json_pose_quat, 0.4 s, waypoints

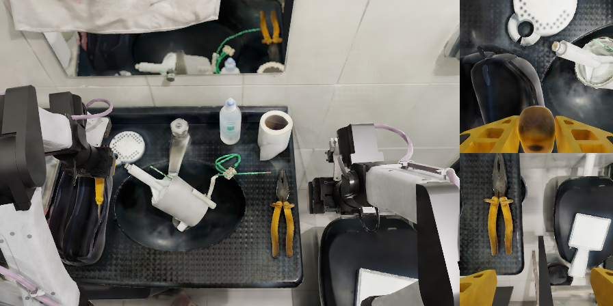R 259 -216 211, 25 0 -97, 0 -100 0, 71. L 369 282 139, 23 -4 -97, -10 -100 1, 24. Camera -47 -2 1027, 45 0 -89, -1 -100 0
{"right": {"position": [0.259, -0.216, 0.211], "rotation": [0.001, 0.992, 0.000, 0.124], "gripper": 0.071}, "left": {"position": [0.369, 0.282, 0.139], "rotation": [0.013, 0.992, -0.047, 0.116], "gripper": 0.024}}

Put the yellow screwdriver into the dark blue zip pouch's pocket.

{"right": {"gripper": 0.072}, "left": {"position": [0.367, 0.289, 0.122], "rotation": [0.007, 0.994, -0.043, 0.100], "gripper": 0.000}}
